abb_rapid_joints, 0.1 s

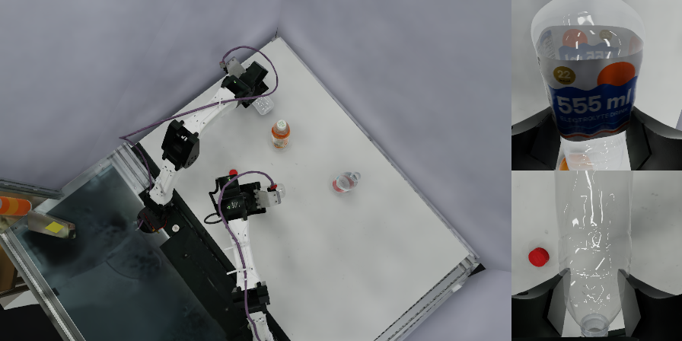R joints 64 141 139 -79 25 90, 267 132 97, 44 -6 -90, -45 -88 -16, 52. L joints 11 133 119 -49 -15 -76, 541 419 76, 37 33 -87, 93 -6 37, 59. Camera 223 27 1247, 11 14 -98, 77 -63 0
T_ROB_R: MoveAbsJ [64.2,140.6,138.8,-78.8,24.7,89.9], vmax, fine, tool0;
T_ROB_R: g_MoveTo 51.6;
T_ROB_L: MoveAbsJ [10.7,133.2,118.6,-49.4,-14.7,-76.0], vmax, fine, tool0;
T_ROB_L: g_MoveTo 58.6;

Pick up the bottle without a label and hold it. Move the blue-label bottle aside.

T_ROB_R: MoveAbsJ [51.0,128.9,134.0,-76.1,1.4,90.3], vmax, fine, tool0;
T_ROB_R: g_MoveTo 10.5;
T_ROB_L: MoveAbsJ [8.9,127.4,103.8,-18.6,-17.2,-56.7], vmax, fine, tool0;
T_ROB_L: g_MoveTo 17.8;
